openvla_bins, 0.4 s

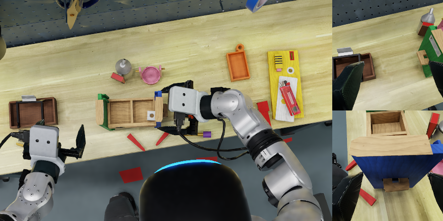R -6 -1 979, -83 5 56, 6 -98 18, 76. L -211 33 913, 11 -71 69, 99 13 -2, 78. Camera 1029, 0 -17 -99

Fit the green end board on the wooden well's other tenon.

128 128 128 128 128 128 238 128 128 128 128 128 128 237
